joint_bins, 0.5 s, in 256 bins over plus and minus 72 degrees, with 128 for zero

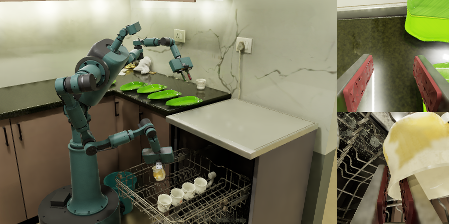R joints 134 -109 64 85 5 -83 -63, 323 -123 -234, 15 41 -90, -99 3 -15, 9. L joints -72 2 29 -121 -106 58 19, 421 452 117, 43 -47 -77, -75 -66 -2, 35. Camera 520 -1715 671, -10 93 -34, 99 10 0

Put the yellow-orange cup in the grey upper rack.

128 128 128 128 128 128 128 0 126 122 130 157 127 130 136 106
